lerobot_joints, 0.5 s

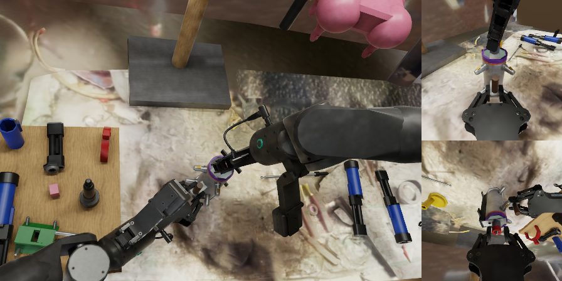R joints 121 21 -121 -108 -12 -27 50, 389 -29 145, 25 12 -96, -42 91 0, 28. L joints -68 53 124 -114 -55 -25 20, 362 9 58, 56 -79 -25, -82 -57 -1, 18. Camera 154 193 707, 43 -30 -85, -11 -95 28
{"right_j1.pos": 120.8, "right_j2.pos": 21.4, "right_j3.pos": -121.5, "right_j4.pos": -108.3, "right_j5.pos": -12.5, "right_j6.pos": -26.7, "right_j7.pos": 49.6, "right_grip.pos": 39, "left_j1.pos": -67.5, "left_j2.pos": 53.0, "left_j3.pos": 123.6, "left_j4.pos": -113.7, "left_j5.pos": -54.8, "left_j6.pos": -24.6, "left_j7.pos": 20.3, "left_grip.pos": 25}

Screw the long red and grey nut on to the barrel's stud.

{"right_j1.pos": 108.6, "right_j2.pos": 31.2, "right_j3.pos": -109.4, "right_j4.pos": -104.2, "right_j5.pos": -83.2, "right_j6.pos": -60.7, "right_j7.pos": -5.9, "right_grip.pos": 39, "left_j1.pos": -67.5, "left_j2.pos": 53.0, "left_j3.pos": 123.6, "left_j4.pos": -113.7, "left_j5.pos": -54.8, "left_j6.pos": -24.6, "left_j7.pos": 20.3, "left_grip.pos": 0}
